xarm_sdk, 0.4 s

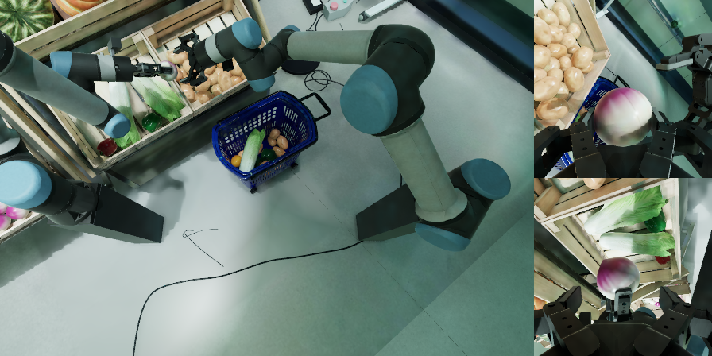R 410 244 770, 11 83 -55, -88 -18 -45, 85. L 417 301 740, 33 -82 -47, -43 -57 69, 56. Camera -221 -29 1475, 33 -1 -94, -1 -100 0
right.set_servo_cartesian([409.9, 243.6, 770.5, -141.0, 44.8, -48.9])
right.set_gripper_position(849)
left.set_servo_cartesian([416.9, 300.5, 740.2, 124.2, -33.0, 1.6])
left.set_gripper_position(560)

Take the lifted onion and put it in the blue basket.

right.set_servo_cartesian([408.8, 240.7, 773.5, -143.0, 46.2, -51.4])
right.set_gripper_position(850)
left.set_servo_cartesian([417.0, 300.6, 740.2, 124.2, -33.0, 1.6])
left.set_gripper_position(173)
